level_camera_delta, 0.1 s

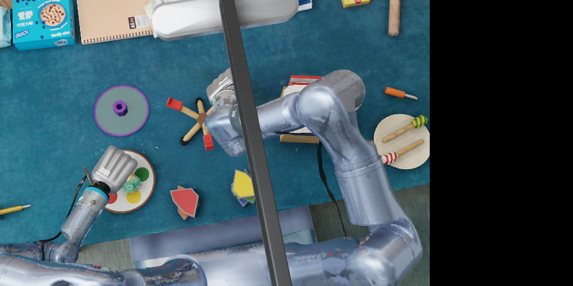R 51 1066 392, 29 90 -33, -37 42 83, 31, tips -10 101 119, -23 124 146, -30 85 92, -45 83 82, -60 78 70. L -238 1193 263, 0 100 -1, 50 1 87, 37, tips -2 91 119, 16 122 145, 19 66 66, 34 65 59, 50 71 53. Camera 1221, 0 96 29, 100 0 0

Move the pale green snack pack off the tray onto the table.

R500500500500500500507t500500499 L500486500500500500493i500500500
